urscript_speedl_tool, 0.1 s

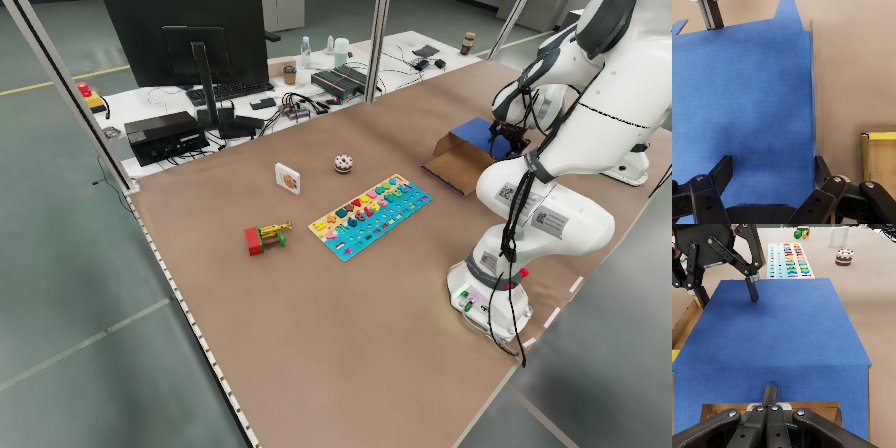R 759 630 1161, -61 62 -50, -63 0 77, 0. L 679 632 998, 8 94 33, 62 21 -75, 80. Camera 752, 6 75 66, 100 -8 0

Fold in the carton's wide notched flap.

speedl(in_tool([-0.008, -0.003, 0.076, 0.00, 0.00, 0.00]), a=5) # right
rq_move(255) # right
speedl(in_tool([0.000, 0.000, 0.000, 0.00, 0.00, 0.00]), a=5) # left
rq_move(22) # left
